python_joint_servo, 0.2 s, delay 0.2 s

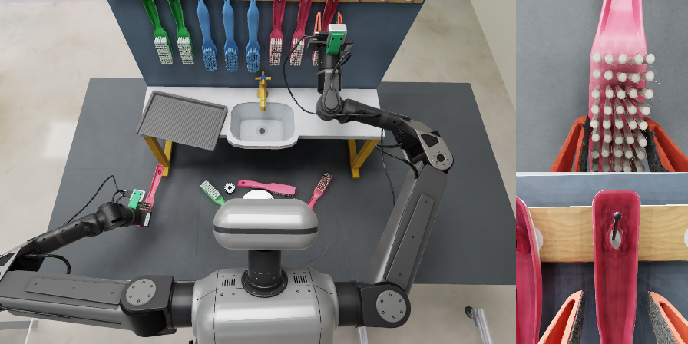R joints 52 149 -77 -104 -74 94, 670 -174 598, 92 -2 39, -2 -100 0, 44. L joints -14 96 -42 38 62 -50, 299 411 88, 29 -5 -96, -21 -98 -1, 35. Camera -17 24 1172, 41 -2 -91, -2 -100 1
right.servo_j([0.899, 2.596, -1.350, -1.816, -1.283, 1.639])
right.gripper.move(0.044)
left.servo_j([-0.243, 1.683, -0.741, 0.666, 1.079, -0.868])
left.gripper.move(0.035)

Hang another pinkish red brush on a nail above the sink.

right.servo_j([0.900, 2.556, -1.194, -1.803, -1.393, 1.616])
right.gripper.move(0.047)
left.servo_j([-0.384, 1.802, -0.453, 0.764, 1.267, -0.845])
left.gripper.move(0.000)
